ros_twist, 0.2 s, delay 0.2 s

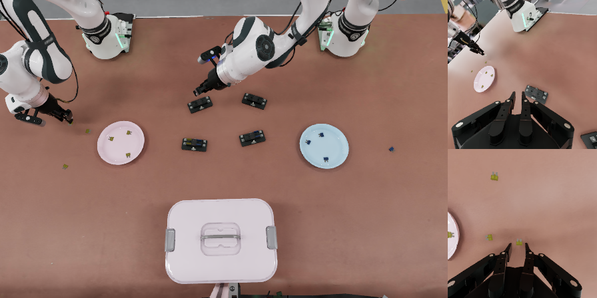R 374 -636 40, 0 0 -100, -24 -97 0, 35. L 316 -90 146, -11 -61 -79, -70 61 -38, 18. Camera 869 28 1034, -35 -3 -94, -1 100 -2

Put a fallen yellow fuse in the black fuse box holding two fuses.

right_twist: {linear: {x: 0.000, y: 0.000, z: 0.000}, angular: {x: 0.00, y: 0.00, z: 0.01}}
right_gripper: {position: 0.035}
left_twist: {linear: {x: 0.000, y: 0.000, z: 0.000}, angular: {x: 0.00, y: 0.00, z: 0.00}}
left_gripper: {position: 0.018}
